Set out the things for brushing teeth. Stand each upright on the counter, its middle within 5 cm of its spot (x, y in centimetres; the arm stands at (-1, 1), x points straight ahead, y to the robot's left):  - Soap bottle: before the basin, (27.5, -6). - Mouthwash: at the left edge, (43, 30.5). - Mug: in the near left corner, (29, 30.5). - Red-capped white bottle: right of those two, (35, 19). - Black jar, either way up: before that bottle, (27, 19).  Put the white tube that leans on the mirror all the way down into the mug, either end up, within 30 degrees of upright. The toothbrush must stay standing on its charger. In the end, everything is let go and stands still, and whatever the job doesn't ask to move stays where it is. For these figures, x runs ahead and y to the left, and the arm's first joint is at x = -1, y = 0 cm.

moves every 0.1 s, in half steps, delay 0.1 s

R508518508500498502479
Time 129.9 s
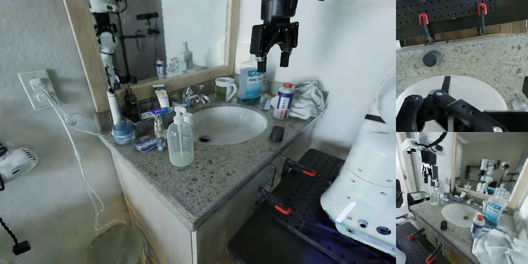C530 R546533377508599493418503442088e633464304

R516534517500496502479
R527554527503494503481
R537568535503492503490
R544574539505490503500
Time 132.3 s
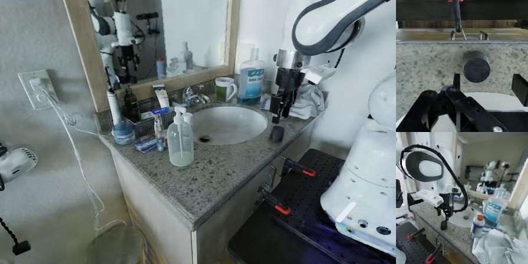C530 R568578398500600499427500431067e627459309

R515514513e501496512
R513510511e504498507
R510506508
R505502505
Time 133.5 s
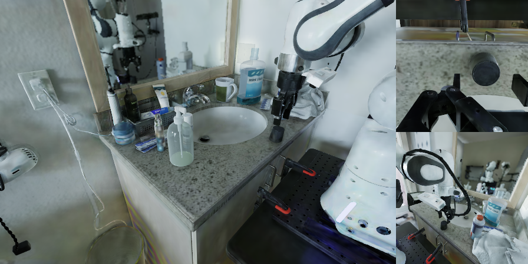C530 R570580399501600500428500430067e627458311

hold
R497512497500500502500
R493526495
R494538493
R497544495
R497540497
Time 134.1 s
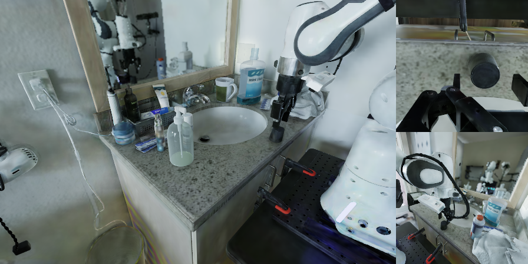C530 R569583399500600500430500429067e628458314

R495536497e568510583
R493530497498506500500
R494524499500506502500
R497514503500508500500e513502532
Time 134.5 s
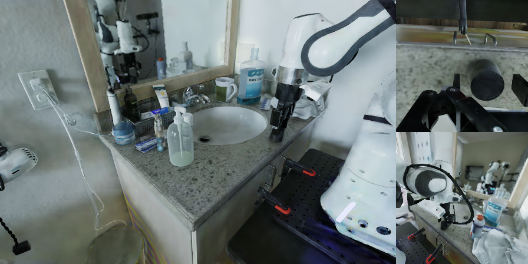C530 R569589398499600500431499428067e637459325

R499506504500508500500e502500518
R499500506502508498500
R501498506502508498500
R501498506502508498460
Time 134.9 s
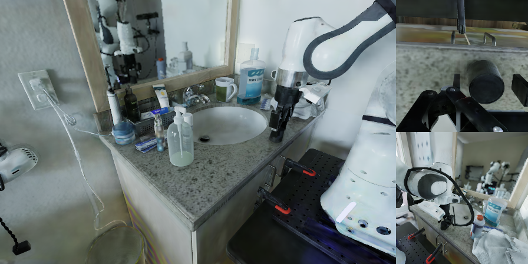C530 R568590398499600499431499428067e639459328

R501498506502506498460
R501498506502506498460
R501498504502504498460
R501498504500502498460
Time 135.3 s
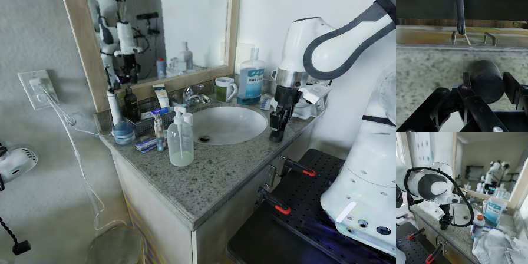C530 R568590398499600500429499430043e638459328

R501498504500500498460e494496501
R502498502498500500460e494496499
R502498502498500500460
hold
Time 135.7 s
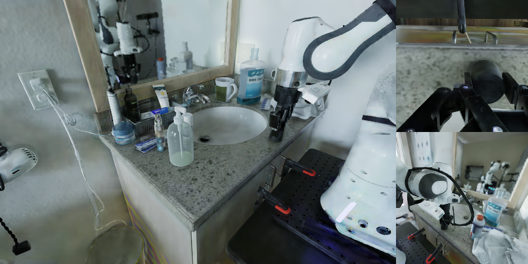C530 R568590398499600500428500430043e638459328

hold
hold
hold
R503480497
R504458499
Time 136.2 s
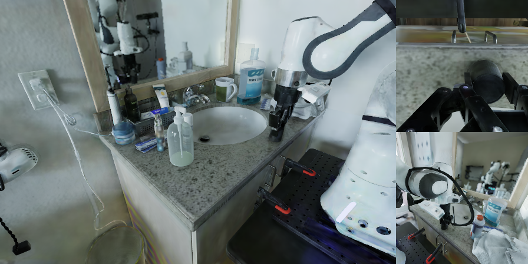C530 R569590398500600500428499431043e639460327

R500438500
R496424499
R495440497
R497462495
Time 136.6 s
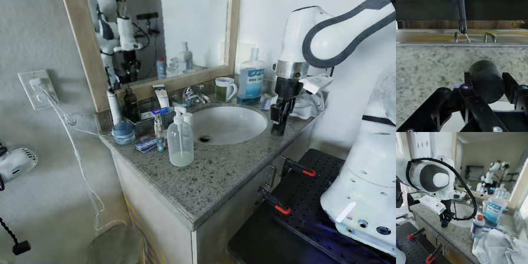C530 R569582399501600499428499431043e643462324

R499480494
R501490494
R501496494
R501496494
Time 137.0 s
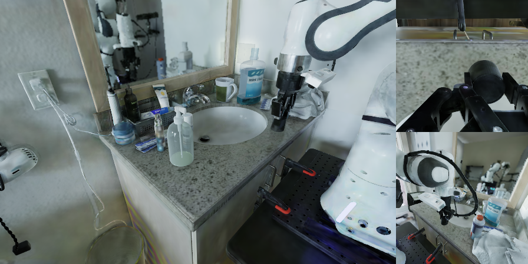C530 R569580399499600499428499431043e646465322

R501498496
R501498496
R501500496
R501502496
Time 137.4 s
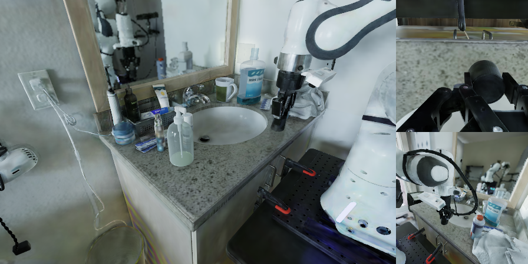C530 R568579399499600499429499430043e646465321

hold
hold
hold
hold
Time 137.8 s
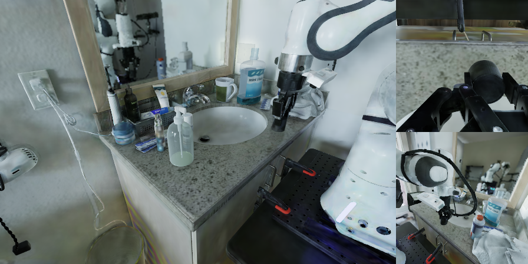C530 R569580398499600499429499430043e647465320

hold
R483498488
R465496471
R444496453
R431494442
R422494436
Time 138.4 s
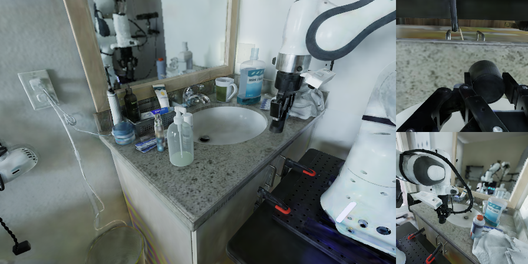C530 R565579394499600499430499429043e647465321

R419492432
R419492432
R421492432
R421494434
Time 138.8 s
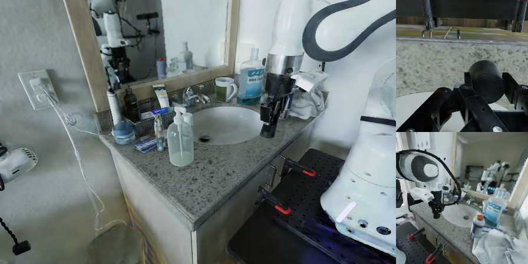C530 R554578384499600499430499428043e647465325

R419496434
R418498437
R416498437
R417498441502506498490
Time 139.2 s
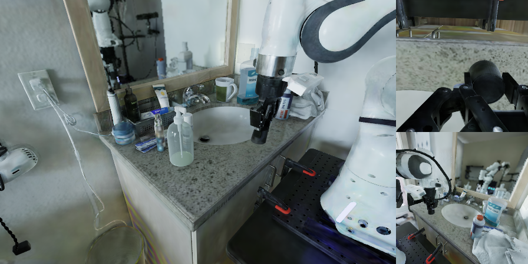C530 R544577374498600499430498428043e646463331

R415498443502506498490
R413502444501506496490
R413506444501504496490
R416512445501504496490e396454546
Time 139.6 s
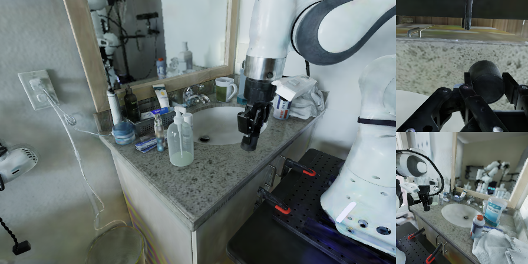C530 R534576364498600499430498428043e639459336

R418518447501506496490
R436518463502506498490
R446528471502506498490
R456536479502506498490
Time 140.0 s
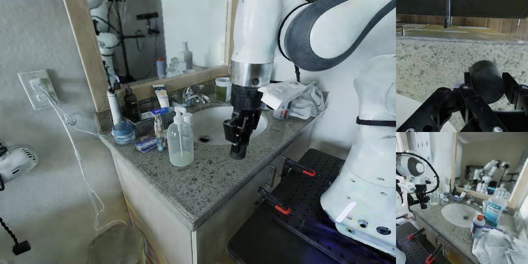C530 R525578357499600499430498428043e629455341

R461538480502506498490
R468538485502506498490
R473536490
R478532495
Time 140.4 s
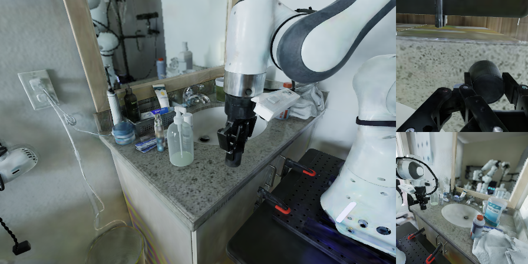C530 R522582355499600499430499428043e622452342

R481526496
R482524494
R482524494
R484524493
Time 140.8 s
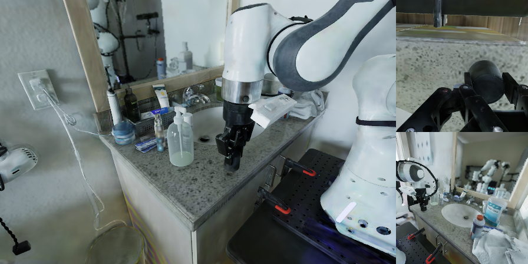C530 R522586355500600500430500428043e617451342

R484522493
R486518493
R486514493
R486510493
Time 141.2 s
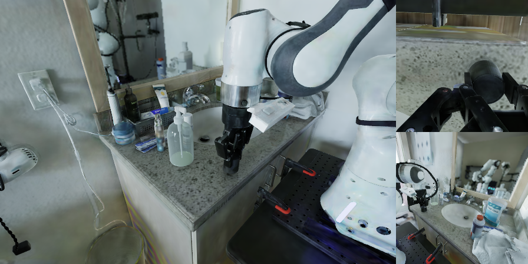C530 R521588355500600500430500428043e614451342

R486508493
R486506493
R486506493
R488506494500504500520
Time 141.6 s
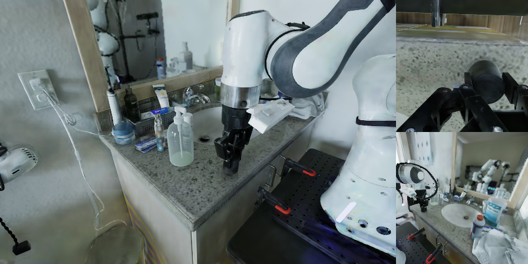C530 R521588355500600500430500429043e614450342

R491506498500502500520
R494502501500502500520
R497500503500502500513
R500500502500500500505
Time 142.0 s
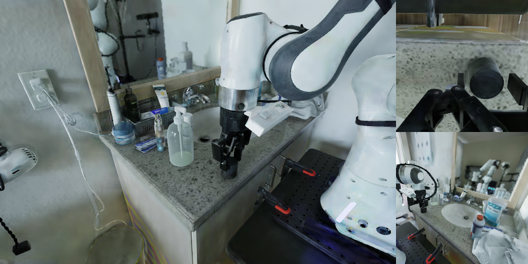C530 R520589354500600500429500430060e612450342

R502498502
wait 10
R502478500
R504458499
R502434502
